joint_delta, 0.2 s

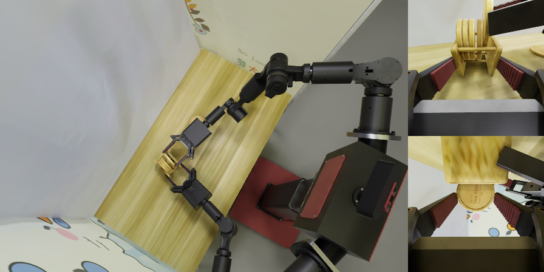R joints -7 94 -51 -53 -61 47 6, 572 151 99, 31 93 -21, -95 32 0, 75. L joints 77 80 -41 -94 49 54 -87, 541 182 39, 88 -27 -38, -29 -96 0, 75. Camera 340 247 1478, 11 -19 -98, -87 -49 0

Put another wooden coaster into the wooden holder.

R484510500522494499506494 L500500500500500500500494
